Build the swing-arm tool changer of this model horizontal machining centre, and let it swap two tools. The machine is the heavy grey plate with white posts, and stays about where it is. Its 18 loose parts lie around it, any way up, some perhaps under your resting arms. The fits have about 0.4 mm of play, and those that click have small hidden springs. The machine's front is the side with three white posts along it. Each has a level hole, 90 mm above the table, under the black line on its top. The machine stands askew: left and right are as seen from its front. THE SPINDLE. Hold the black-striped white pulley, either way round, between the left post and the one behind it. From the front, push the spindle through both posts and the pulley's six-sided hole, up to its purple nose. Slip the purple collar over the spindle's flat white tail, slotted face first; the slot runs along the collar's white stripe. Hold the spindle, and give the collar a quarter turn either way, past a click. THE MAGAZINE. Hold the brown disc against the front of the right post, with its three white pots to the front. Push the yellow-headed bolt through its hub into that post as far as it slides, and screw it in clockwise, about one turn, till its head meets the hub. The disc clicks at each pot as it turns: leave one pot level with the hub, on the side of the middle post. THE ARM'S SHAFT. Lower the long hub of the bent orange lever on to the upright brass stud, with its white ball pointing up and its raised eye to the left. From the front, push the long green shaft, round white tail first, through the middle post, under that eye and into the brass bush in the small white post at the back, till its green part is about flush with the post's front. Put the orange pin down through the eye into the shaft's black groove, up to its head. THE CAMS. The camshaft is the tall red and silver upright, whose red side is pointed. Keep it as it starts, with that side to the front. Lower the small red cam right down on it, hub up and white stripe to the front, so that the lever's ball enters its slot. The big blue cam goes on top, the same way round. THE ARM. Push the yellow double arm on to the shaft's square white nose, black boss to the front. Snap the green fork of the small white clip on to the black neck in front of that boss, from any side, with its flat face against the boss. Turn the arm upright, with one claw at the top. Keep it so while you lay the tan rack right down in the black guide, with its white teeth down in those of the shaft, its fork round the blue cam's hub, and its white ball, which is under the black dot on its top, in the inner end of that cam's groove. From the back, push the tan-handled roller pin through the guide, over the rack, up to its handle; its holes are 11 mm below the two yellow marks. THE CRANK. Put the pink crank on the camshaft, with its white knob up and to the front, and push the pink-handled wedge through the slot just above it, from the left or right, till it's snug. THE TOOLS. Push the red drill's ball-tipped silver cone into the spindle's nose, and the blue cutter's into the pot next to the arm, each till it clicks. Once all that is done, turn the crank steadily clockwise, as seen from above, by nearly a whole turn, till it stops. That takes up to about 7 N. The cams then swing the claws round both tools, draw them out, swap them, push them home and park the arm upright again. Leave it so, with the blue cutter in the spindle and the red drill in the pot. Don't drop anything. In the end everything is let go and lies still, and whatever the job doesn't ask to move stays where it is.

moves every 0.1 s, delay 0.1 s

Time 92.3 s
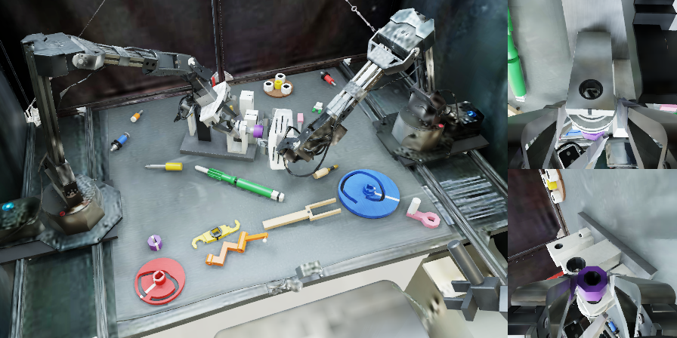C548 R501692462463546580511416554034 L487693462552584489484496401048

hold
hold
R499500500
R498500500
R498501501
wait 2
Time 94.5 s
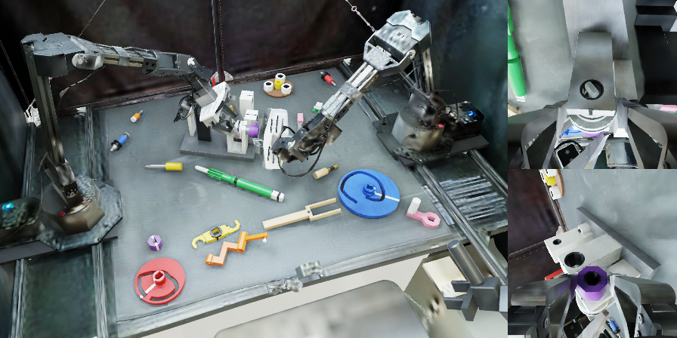C548 R497692463463546580512416554034 L487693461552584489485496401048

R496501500
R497501500
R500500500
hold
hold
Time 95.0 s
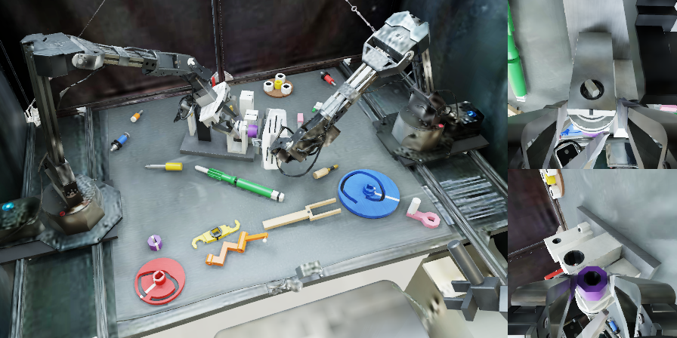C548 R497692463463546580512416553034 L487693461552584489485496401048

hold
R499500499
R498500499
R498500499
hold
R499500498
R499500498
R499500498
R499500498
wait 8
R499500500
R497501501 L500501500
R498500501
hold
hold
hold
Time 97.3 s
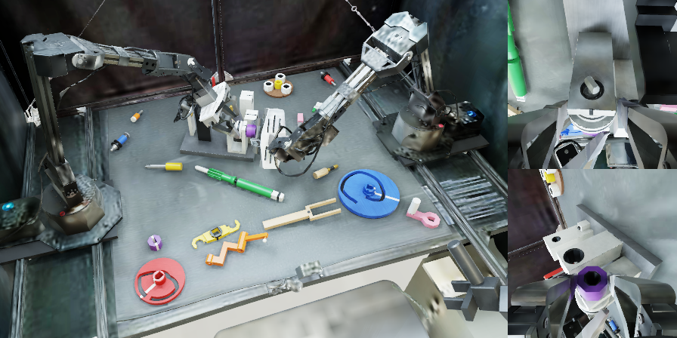C548 R496692463463546580512416554034 L487693461552584489485496401048

R498501500
R497501500
R498501500
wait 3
L500500500500501500514
L500500500500501500513
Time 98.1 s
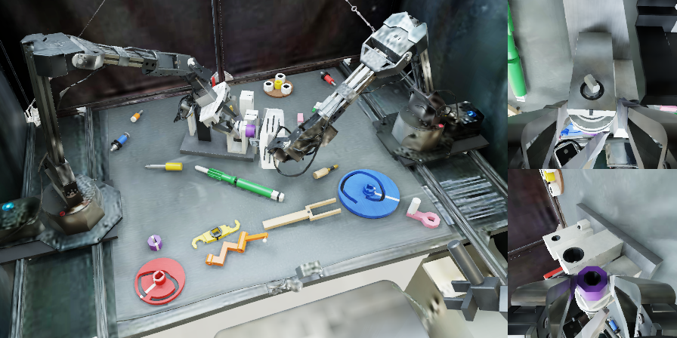C548 R495692463463546581512416553034 L487693461552584489485496401055

L500500500500500500509
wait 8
L498496501
L495491501
L492485502
L490483504
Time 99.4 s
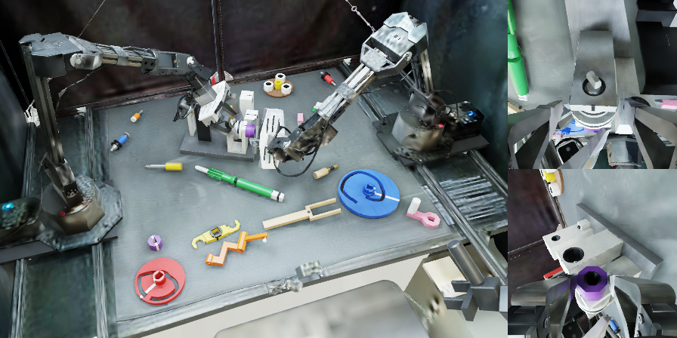C548 R495692463463546581512416553034 L486691461552584488484497401060

L489481505
L489481505
L490480506
L491480506
L491487497501508500500
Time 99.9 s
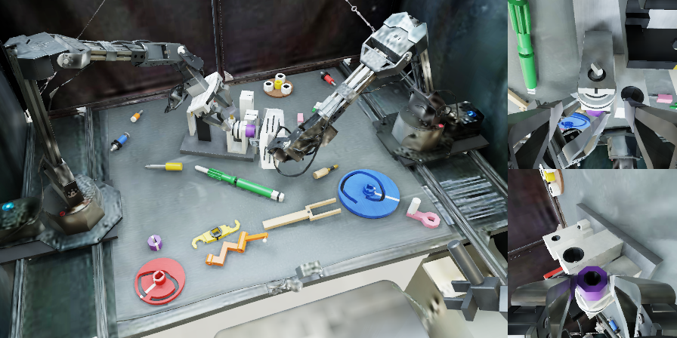C548 R495692463463546581512416553034 L481684462552585488484496401060

L490494487502515501500
L489498480502520502500
L489499478502521502500
L489500477502522502500
L489501475502523502500
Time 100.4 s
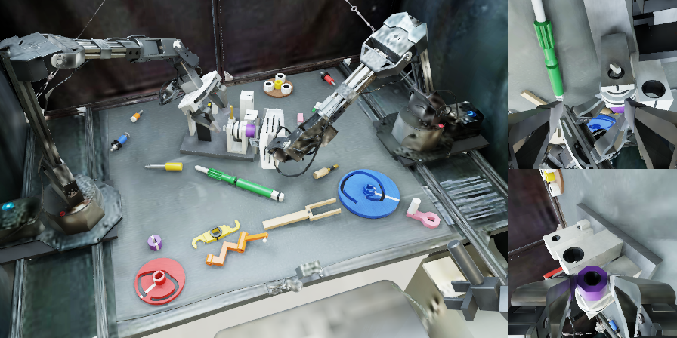C548 R495692463463546581512416553034 L475683455545586477458498409060

L489501473502523502500
L488501473502523502500
L488502474501523502500
L487502474501523502500
L487502474501523502500
